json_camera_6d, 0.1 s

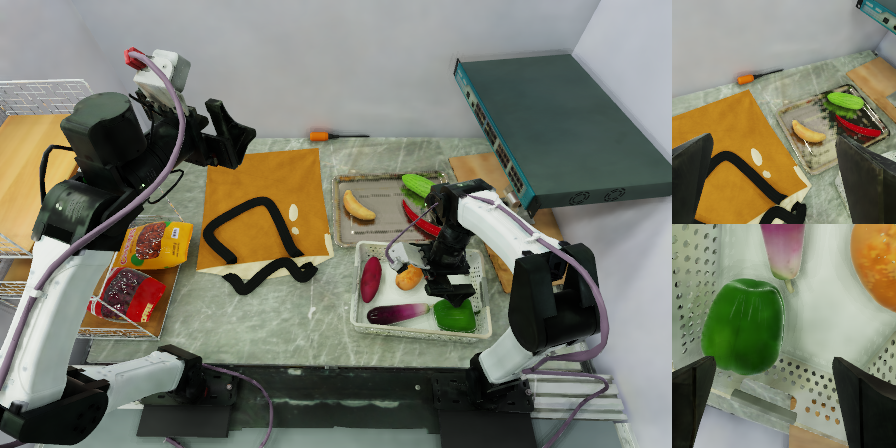R 243 137 848, -13 75 64, -15 -66 74, 86. L -177 -156 612, 43 -68 59, 90 27 -34, 88. Camera 888, -2 -55 -84
{"right": {"position": [0.243, 0.137, 0.848], "rotation": [-0.980, -0.005, -0.198, -0.146, -0.657, 0.740], "gripper": 0.086}, "left": {"position": [-0.177, -0.156, 0.612], "rotation": [-0.071, -0.678, -0.731, 0.899, 0.274, -0.341], "gripper": 0.088}}

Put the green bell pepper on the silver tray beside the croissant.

{"right": {"position": [0.260, 0.147, 0.829], "rotation": [-0.960, -0.265, -0.088, 0.093, -0.601, 0.794], "gripper": 0.086}, "left": {"position": [-0.177, -0.156, 0.611], "rotation": [-0.071, -0.678, -0.732, 0.899, 0.274, -0.342], "gripper": 0.088}}
